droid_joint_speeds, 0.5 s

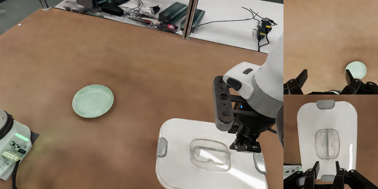R joints 45 -41 11 -155 7 113 -51, 177 -255 276, 1 -2 -100, 98 22 1, 43. L joints -3 1 1 -95 0 92 2, 551 528 416, -7 -1 -100, -4 -100 2, 88. Camera -102 -99 733, 57 22 -79, 36 -93 0

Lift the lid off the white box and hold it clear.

[0.01, 0.03, 0.06, -0.04, 0.04, 0.07, 0.04, 0.52, 0.00, 0.00, 0.00, 0.00, 0.00, 0.00, 0.00, 0.00]
